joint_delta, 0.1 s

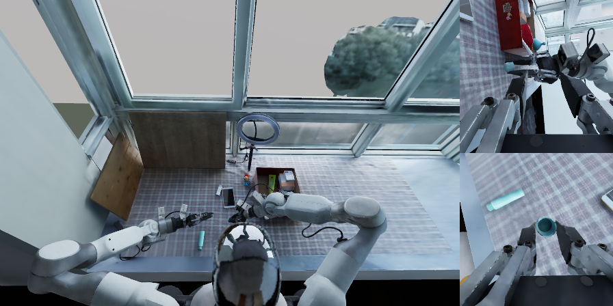R joints 52 49 -105 107 101 -18 -16, 420 13 119, 6 67 -74, 88 -39 -28, 24. L joints -64 -18 134 -112 -141 17 40, 403 114 207, 34 -92 -18, -9 -22 97, 38. Camera -58 46 1199, 66 -2 -75, 0 -100 3

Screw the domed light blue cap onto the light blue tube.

R465477512452432603369477 L564479482558500528602499
